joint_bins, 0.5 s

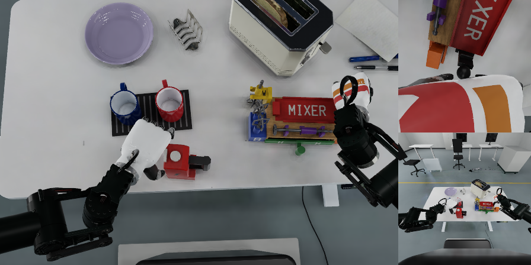R joints 41 -33 38 81 -132 42 -32, 489 -349 121, 8 -25 -97, 96 27 1, 34, tips -51 105 196, -57 159 213, -55 106 159, -75 108 152, -96 111 146. L joints -61 41 -1 -116 100 -2 44, 365 104 170, -5 -50 -86, 96 -27 10, 73, tips 32 91 188, 35 193 196, 42 129 142, 58 138 132, 77 146 123. Camera 166 35 1075, 26 -1 -97, -3 -100 0

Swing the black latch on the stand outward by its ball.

131 128 116 119 133 115 127 105 128 128 128 128 128 128 128 128 128 128 128 128 128 128 128 128 128 128 128 128 128 128 198 128 128 128 128 128 128 128 128 128 128 128 128 128 128 128
